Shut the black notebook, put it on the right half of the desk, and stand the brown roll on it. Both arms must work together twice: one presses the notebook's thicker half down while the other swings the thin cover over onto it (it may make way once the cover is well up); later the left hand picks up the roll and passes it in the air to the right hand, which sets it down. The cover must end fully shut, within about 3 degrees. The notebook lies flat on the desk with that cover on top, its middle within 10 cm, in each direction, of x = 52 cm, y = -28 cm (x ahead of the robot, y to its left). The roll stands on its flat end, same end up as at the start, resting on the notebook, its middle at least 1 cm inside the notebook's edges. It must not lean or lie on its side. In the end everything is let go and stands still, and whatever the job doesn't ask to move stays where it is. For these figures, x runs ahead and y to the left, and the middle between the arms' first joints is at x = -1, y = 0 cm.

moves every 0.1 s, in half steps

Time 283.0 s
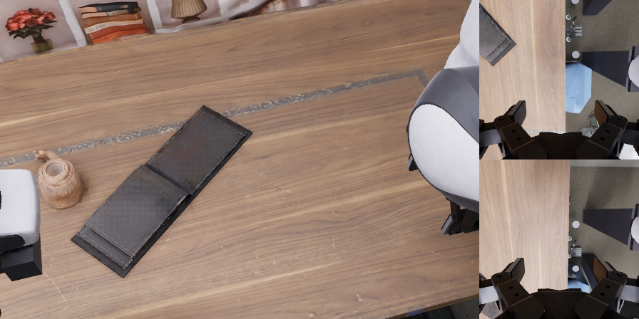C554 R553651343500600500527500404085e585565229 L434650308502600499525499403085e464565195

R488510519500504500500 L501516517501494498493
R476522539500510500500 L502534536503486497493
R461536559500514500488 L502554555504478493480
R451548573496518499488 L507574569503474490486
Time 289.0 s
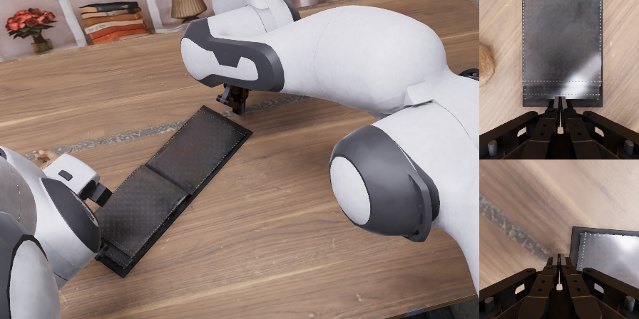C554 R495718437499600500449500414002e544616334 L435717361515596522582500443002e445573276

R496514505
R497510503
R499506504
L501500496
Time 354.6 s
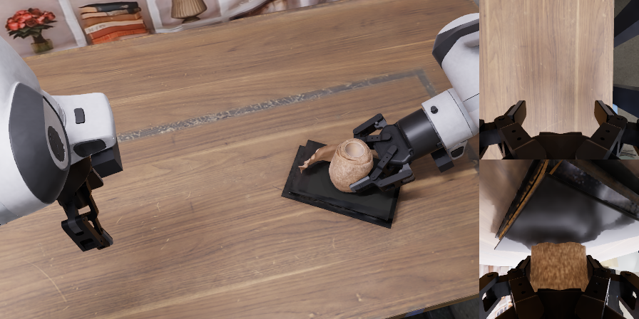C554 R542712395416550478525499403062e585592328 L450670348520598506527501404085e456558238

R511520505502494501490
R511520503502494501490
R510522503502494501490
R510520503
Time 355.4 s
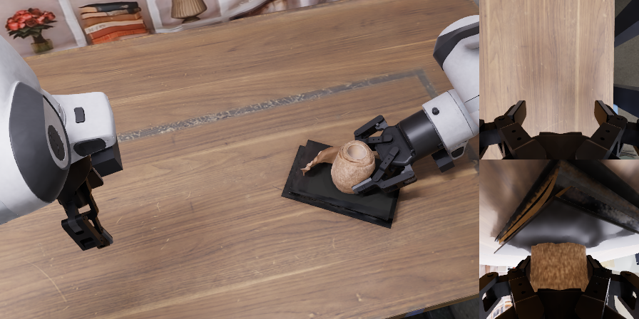C554 R543714395416549476528500404062e586594330 L450670349520598507527501404085e456558238

R501506502
R501506502
R501506502501500498524
R501506502501500498524
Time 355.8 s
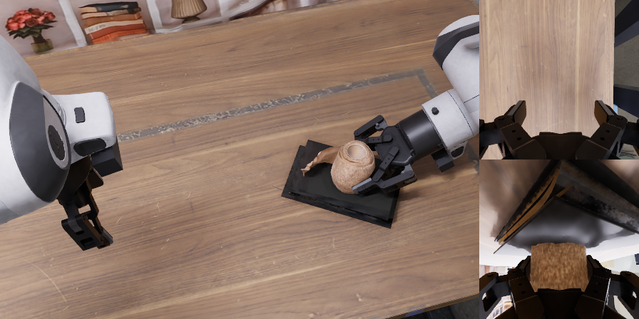C554 R543714395416549476528500404065e586594330 L450670349520598507527501404085e456558238

R501506502501500498524
R501506502500502500517
R500500500500500500506
R499494498
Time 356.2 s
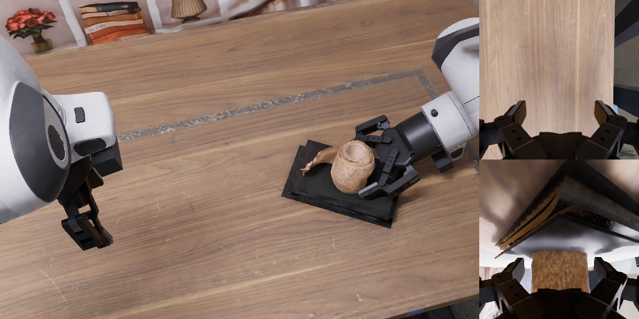C554 R543716396417550476528500404085e586595331 L450670349520598507527501404085e455558238

R499490498
R499490498
R499490498
R499492496
R499492496
R497492495
R516478501
R534464504
R560454509
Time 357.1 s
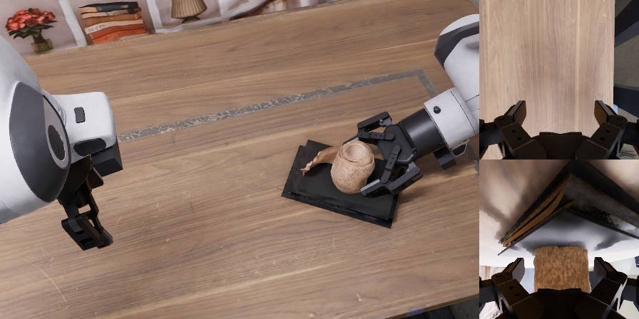C554 R545713397417550476528501404085e587594330 L450670349520598507527501404085e455558238

R579446515
R575454514
R577446515
R578440513494502500500
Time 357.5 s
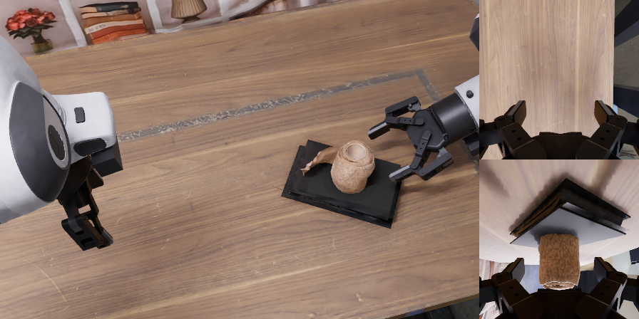C554 R557706399416550477528503404085e591592328 L450670349520598506527501404085e455558238

R577424508494502500500
R577412506494500498500
R562420502494500498500
R548432500494500498500
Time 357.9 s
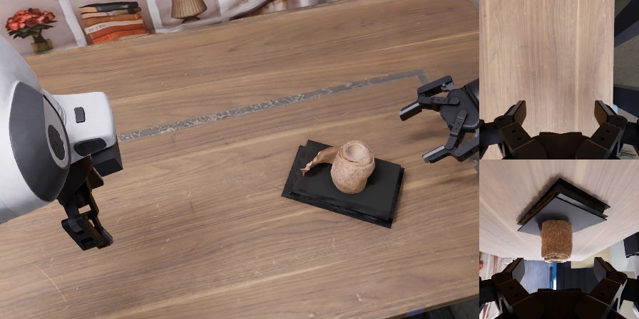C554 R568694401416550477528503404085e594589325 L450670349520598506527501404085e455558238

R526460497494500498500
R510482495494500498500
R502498494494500500500
R498502493492500500500
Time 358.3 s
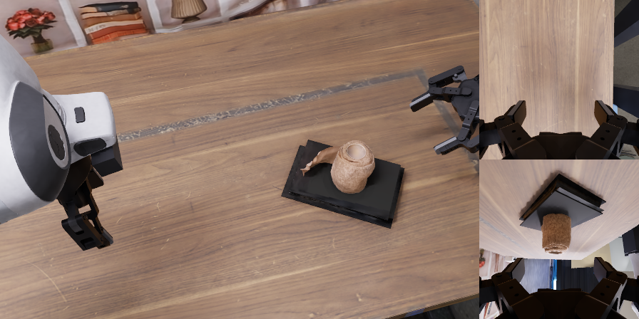C554 R570690401416550478527503404085e595588323 L450670349520598506527501404085e455558238

R498502493492500500500
R500504494494500500500
R499504496
R501504498
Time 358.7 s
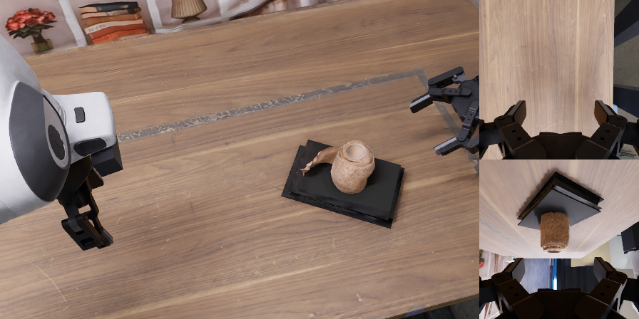C554 R570690401416550477527501404085e595588323 L450670349520598506527501404085e455558238

R500506500
R500506500
R499506502
R499506502
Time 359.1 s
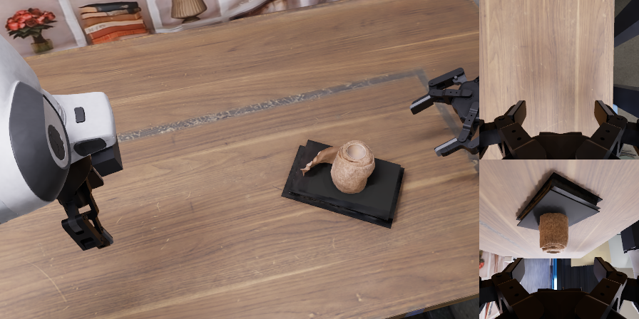C554 R570690400416549476527500404085e595588323 L450670349520598506527501404085e455558238

R499504502
hold
R501500504
R501498504
R501498504
R501498504
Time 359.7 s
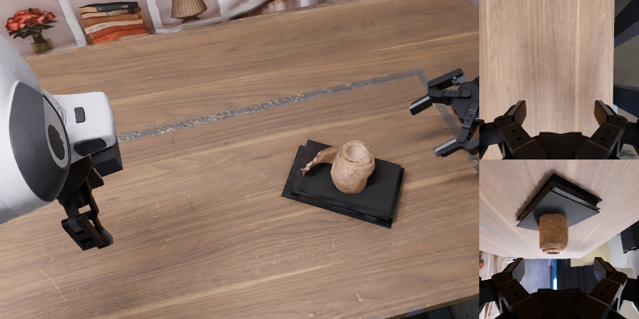C554 R570691400416550476527500404085e595588323 L450670349520598506527501404085e455558238

hold
hold
hold
hold
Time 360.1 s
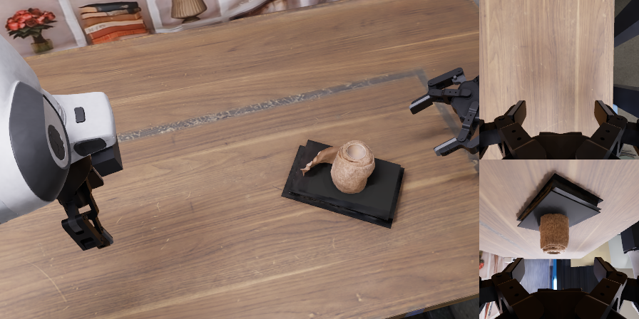C554 R570691401416550476527500404085e595588324 L450670349520598506527501404085e455558238

hold
hold
hold
hold
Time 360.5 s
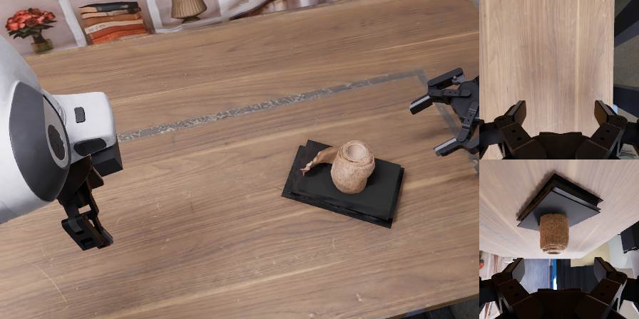C554 R570691401416549476528500404085e595588324 L450670349520598506527501404085e455558238

hold
hold
hold
hold
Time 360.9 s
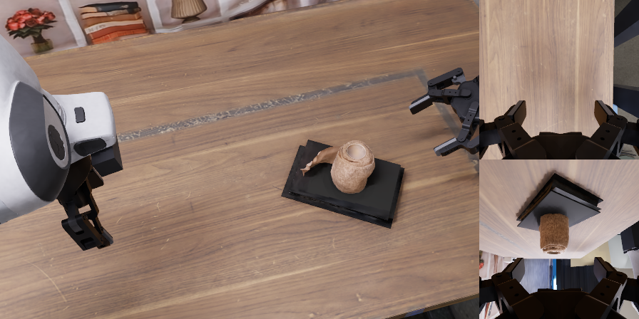C554 R570691401416549476528500404085e595588324 L450670349520598506527501404085e455558238

done
